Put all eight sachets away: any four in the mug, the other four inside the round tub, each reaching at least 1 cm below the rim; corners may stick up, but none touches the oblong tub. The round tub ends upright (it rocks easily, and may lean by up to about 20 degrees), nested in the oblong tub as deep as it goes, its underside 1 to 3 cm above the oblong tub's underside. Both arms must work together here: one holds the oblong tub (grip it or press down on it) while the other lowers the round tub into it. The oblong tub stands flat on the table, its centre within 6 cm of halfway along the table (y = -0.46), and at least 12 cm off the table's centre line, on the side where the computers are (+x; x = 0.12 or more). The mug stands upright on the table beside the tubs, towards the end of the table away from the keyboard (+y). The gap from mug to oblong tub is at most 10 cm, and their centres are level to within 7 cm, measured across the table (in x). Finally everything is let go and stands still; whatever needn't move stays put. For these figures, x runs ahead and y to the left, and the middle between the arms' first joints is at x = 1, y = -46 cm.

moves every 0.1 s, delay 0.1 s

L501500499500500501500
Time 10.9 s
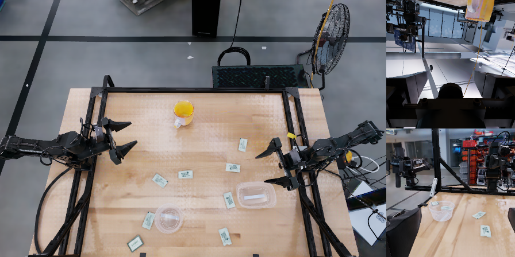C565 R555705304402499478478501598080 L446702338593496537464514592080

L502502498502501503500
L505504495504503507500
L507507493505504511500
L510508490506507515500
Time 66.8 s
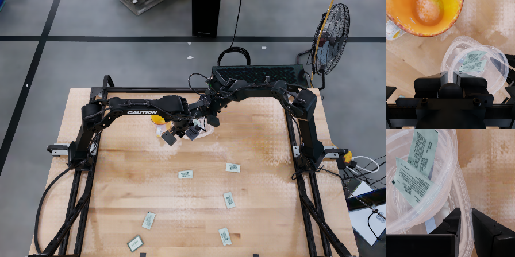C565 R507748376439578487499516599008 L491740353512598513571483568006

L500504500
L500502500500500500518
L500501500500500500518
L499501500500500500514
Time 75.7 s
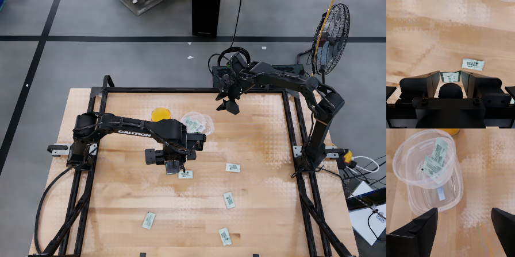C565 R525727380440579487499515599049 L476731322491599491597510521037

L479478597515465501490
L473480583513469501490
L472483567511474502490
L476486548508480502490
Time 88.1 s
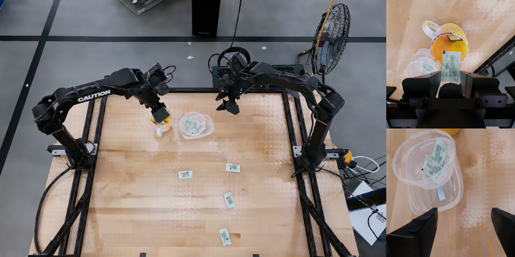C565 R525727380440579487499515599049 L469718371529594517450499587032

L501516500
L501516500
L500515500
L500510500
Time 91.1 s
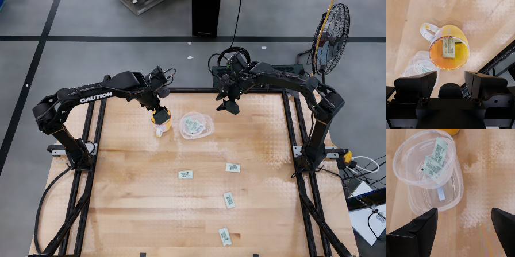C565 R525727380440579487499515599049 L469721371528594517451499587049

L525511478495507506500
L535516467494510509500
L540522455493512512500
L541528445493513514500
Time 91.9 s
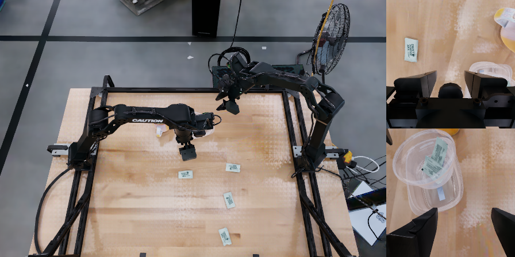C565 R525727380440579487499515599049 L494742331496600498482501598049

L507532444500510513500
L502525456500508509500
L500515474500505505500
L500506491
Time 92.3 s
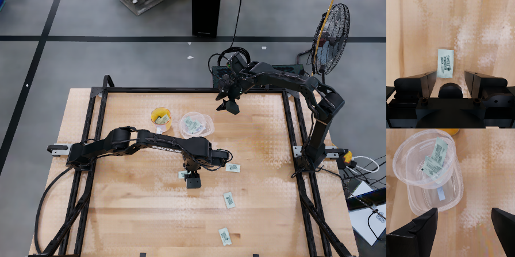C565 R525727380440579487499515599049 L495753312482598500493499600049

hold
hold
hold
hold
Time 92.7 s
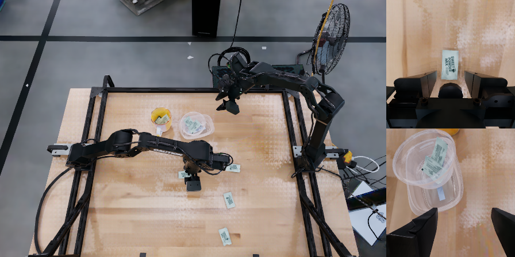C565 R525727380440579487499515599049 L495753312482598500493499600049

L500502500
L500504500
L500505501
L500505500
L500505500
L500505500
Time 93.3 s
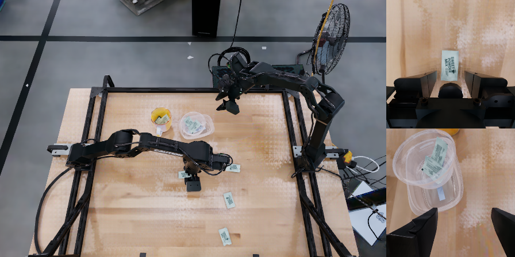C565 R525727380440579487499515599049 L495755312482598500493499600049

L500505500
L500505500
L500505500
L500500500
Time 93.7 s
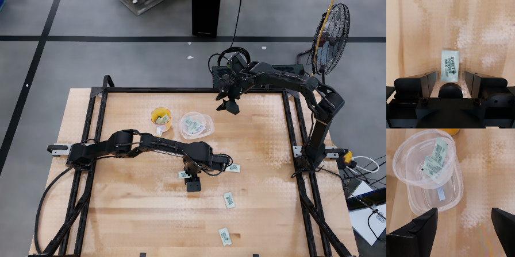C565 R525727380440579487499515599049 L495756312482598500493499600049

hold
hold
hold
L500502500500500500490
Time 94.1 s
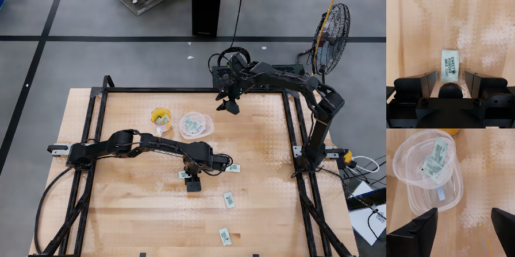C565 R525727380440579487499515599049 L495756312482598500493499600049

L500503501500500500490
L500501500500500500481
L500502500500500500486
L500502500500500500491
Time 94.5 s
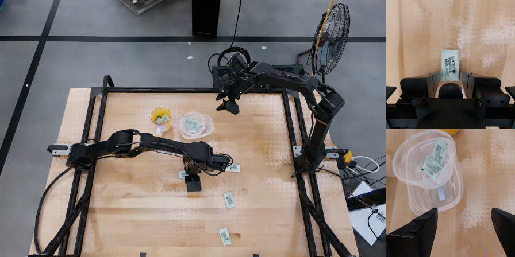C565 R525727380440579487499515599049 L495756312482598500493499600032

L499502500500500500495
L499501500500500500495
L499501500500500501495
L497492506501496497505
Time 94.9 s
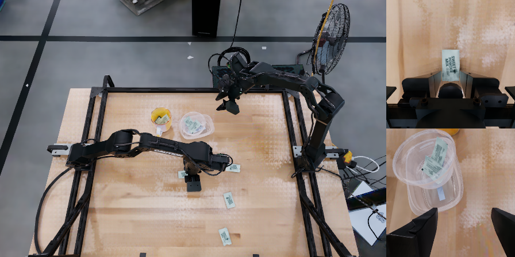C565 R525727380440579487499515599049 L495756312483598500493499600032

L495482511502491494500
L489472524502489492500
L484465534502489491500
L481465541502490492500
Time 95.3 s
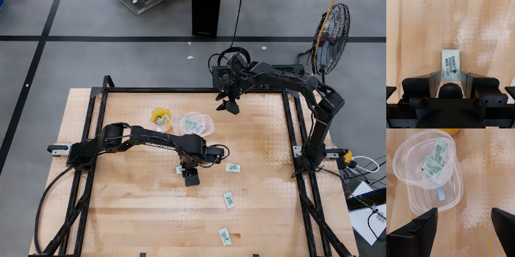C565 R525727380440579487499515599049 L491746321491600500480498598032

L481465541503489492500
L480466541503489492500
L480467541503489492500
L480467542503490492500
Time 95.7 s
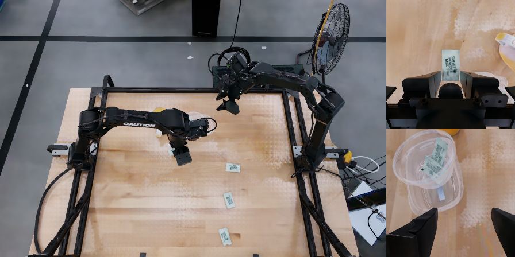C565 R525727380440579487499515599049 L484732338502600503465498594032

L479467542503490491500
L479468542503490492500
L479467542502489492500
L488480525501494495500
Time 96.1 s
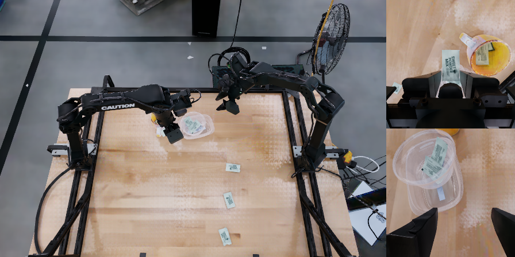C565 R525727380440579487499515599049 L476719355512599508452499588032

L496493508
hold
hold
hold
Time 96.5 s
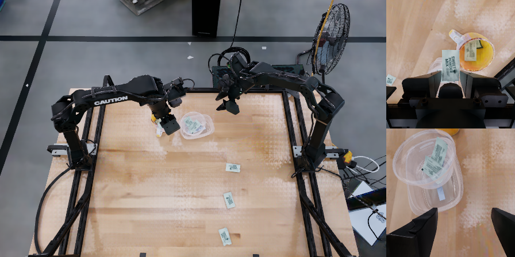C565 R525727380440579487499515599049 L476717357514599509451499587032

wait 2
L497502505
L494504510
L493505513
L494505512501499500500
L494504512
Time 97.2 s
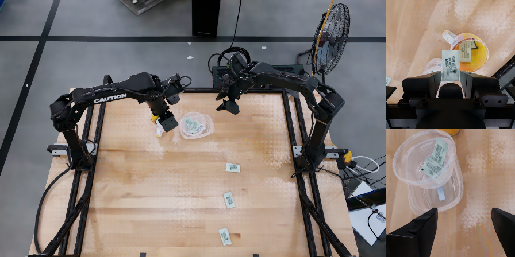C565 R525727380440579487499515599049 L473719362514599509451499587032

L495503509
L495503510
L494504511
L494504513
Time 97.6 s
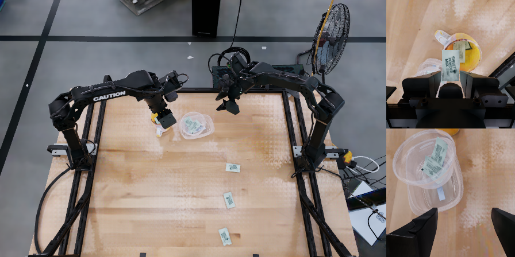C565 R525727380440579487499515599049 L471721366514599510450499587032

L494505512
L494504512
L495504509
L498507504
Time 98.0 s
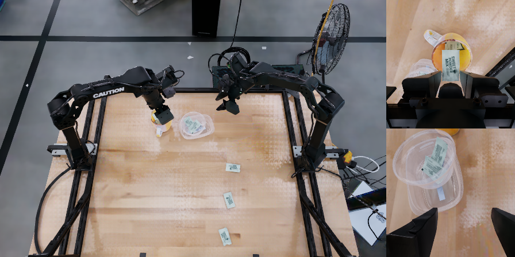C565 R525727380440579487499515599049 L469722371514599509450499587032

L500512501
L500515500
L500515500
L501515501
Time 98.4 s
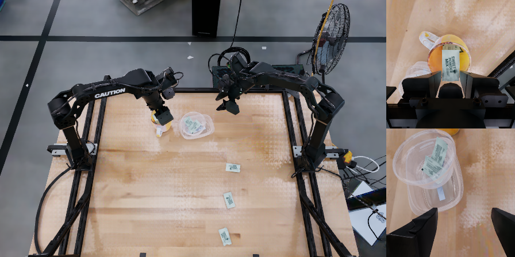C565 R525727380440579487499515599049 L469728371514599509450499587032

L501515501
L500515500
L500514500
L500509501
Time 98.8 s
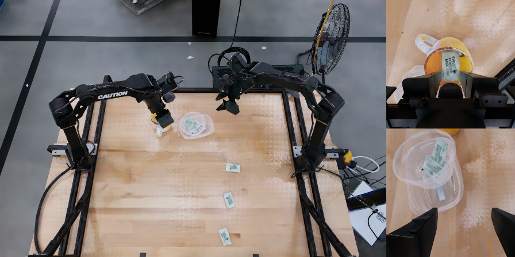C565 R525727380440579487499515599049 L469734371514599509450499587032

L500506500
L500503500500500500514
L500501500500500500507
hold
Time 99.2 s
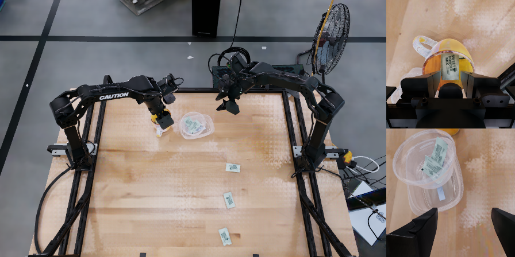C565 R525727380440579487499515599049 L469735371514599509450499587041

hold
hold
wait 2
L500487499
L500475499
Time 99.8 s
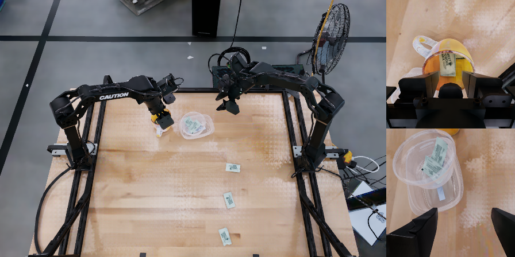C565 R525727380440579487499515599049 L469734371514599509450499587039

L500468500
L498468500
L508473495501507496511
L517478489502514492511
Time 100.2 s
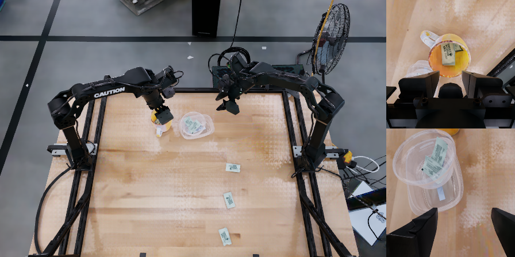C565 R525727380440579487499515599049 L469722370516598509452499588043

L521481485503518490507
L521481485503518490500
L512489492502510494500
L504496498501503498500
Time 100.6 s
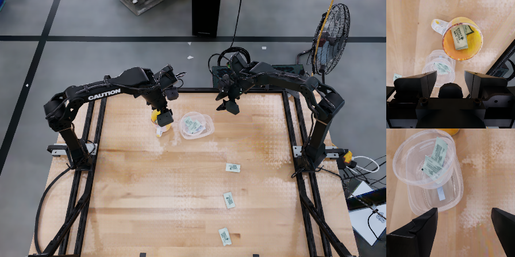C565 R525727380440579487499515599049 L477715364530595506474502597049

hold
hold
hold
hold
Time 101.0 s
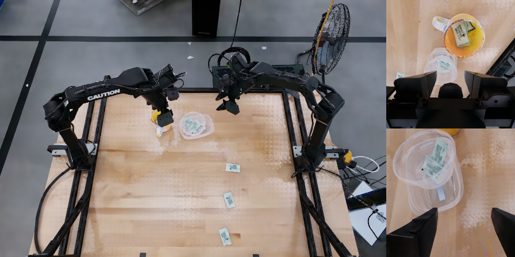C565 R525727380440579487499515599049 L477715364530595507473502596049

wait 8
L506502499500501499500
L523505496500504498500
L547512490501507496500
L567519482502510494500
L580527470502513493500
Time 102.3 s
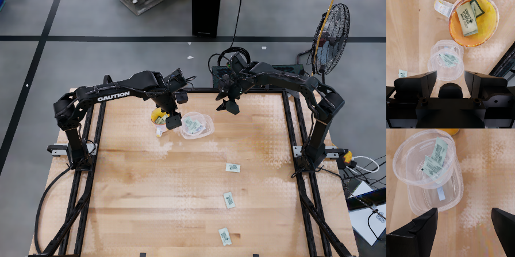C565 R525727380440579487499515599049 L493720361535594506482501598049

L586534458502514492500
L586541446502515491500
L578545438501514492500
L566546435500513493500
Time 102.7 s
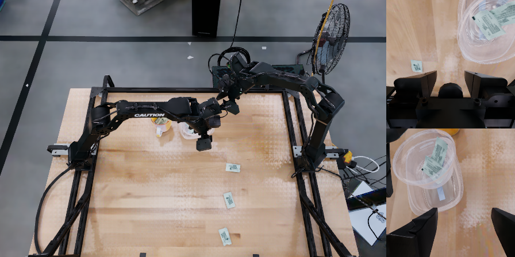C565 R525727380440579487499515599049 L525737340545589499502500600049

L551542440500511493500
L536533451500509494500
L520521469500505497500
L508507488
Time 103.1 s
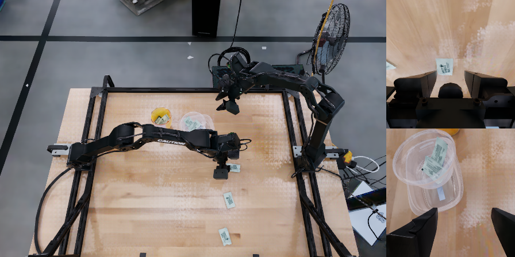C565 R525727380440579487499515599049 L540752319551586493515499599049

L502501499
hold
hold
hold
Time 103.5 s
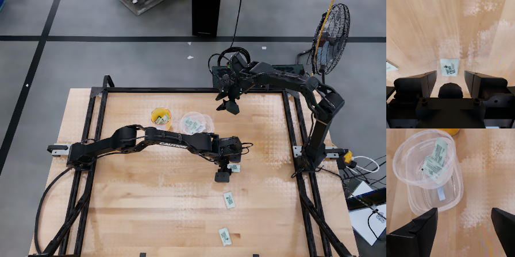C565 R525727380440579487499515599049 L540752319551586493515499599049

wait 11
L500502500
L501503501
L500505500
L499506500
L500505499
L500506500
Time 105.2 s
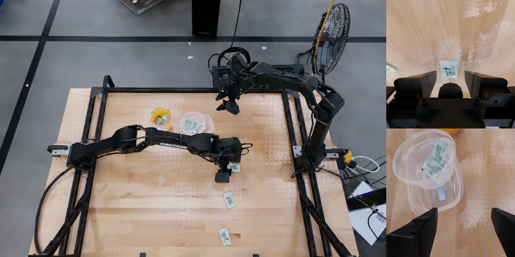C565 R525727380440579487499515599049 L540753319551586493515499599049

L500505499
L499506500
L500505500
L500505499
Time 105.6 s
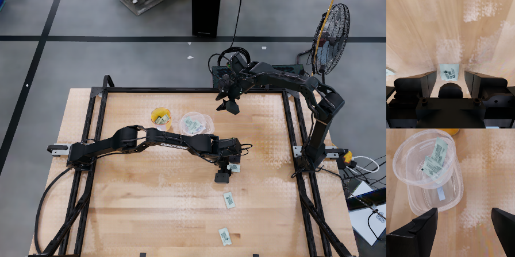C565 R525727380440579487499515599049 L540755319551585493515499599049

L500500500
L500500500
hold
hold
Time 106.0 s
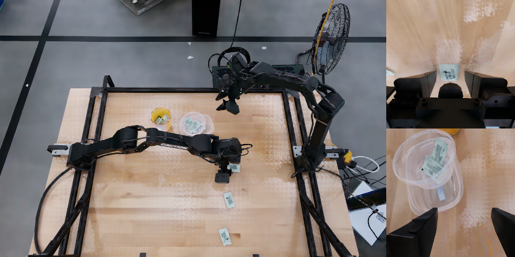C565 R525727380440579487499515599049 L541755319551585493515499599049

L500502499500500500490
L499503499500500500490
L500502500500500500481
L499502500500500500486
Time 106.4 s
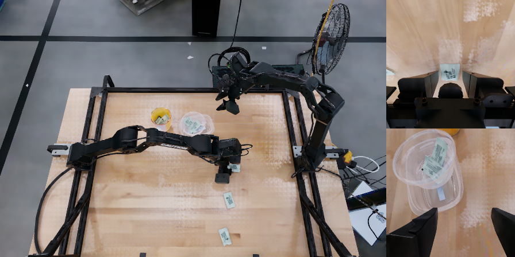C565 R525727380440579487499515599049 L541755319552585493515499599035

L499502501500500500491
L500501500500500500494
L500501501500500501494
L500500500500500500494
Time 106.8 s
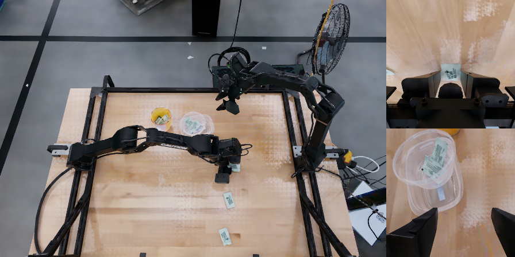C565 R525727380440579487499515599049 L541755319552585493515499599033

L496490502499492503504
L493480504497485507500
L483468511497481508500
L474462517497482507500
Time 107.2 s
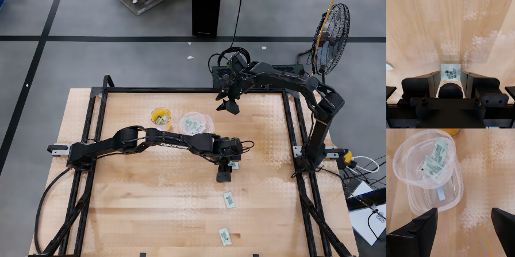C565 R525727380440579487499515599049 L537750321545589499498502600033

L483476512498489504500
L495490504500496501500
L501498499
L501498499
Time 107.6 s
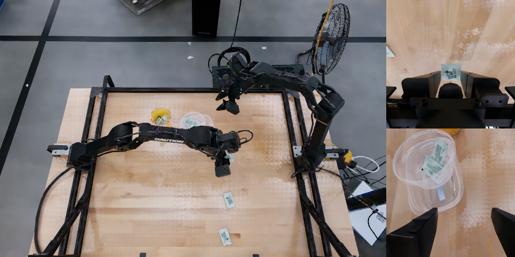C565 R525727380440579487499515599049 L533744324541591503488502599033

L501497500
L501496500
L501498499
hold
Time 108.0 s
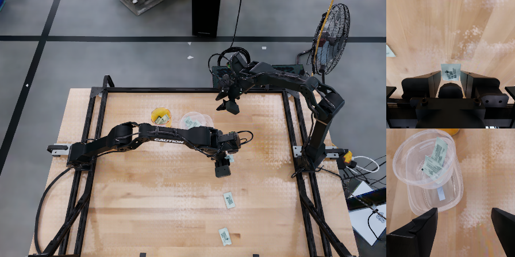C565 R525727380440579487499515599049 L533744325542591503488502599033

hold
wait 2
L496498506499499501500
L485491522499495503500
L470481542499490504500
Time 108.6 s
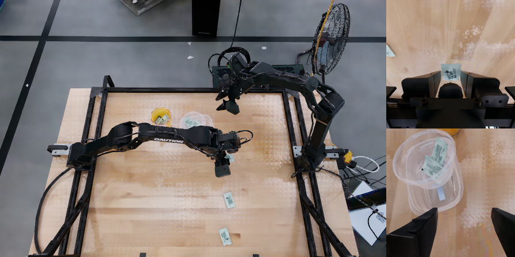C565 R525727380440579487499515599049 L531742328540592504486502599033

L453472557499485506500
L437469564498482508500
L423468563498480509500
L414471557497479509500
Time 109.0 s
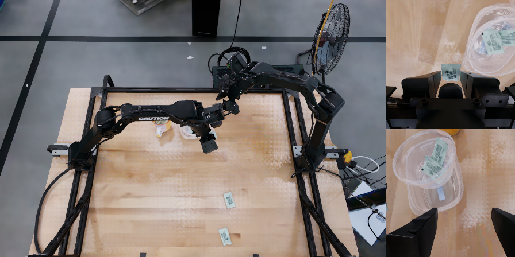C565 R525727380440579487499515599049 L509730352529595510463502593033

L411475546497479509500
L415479534497480508500
L425485522497483507500
L442490512497487505500
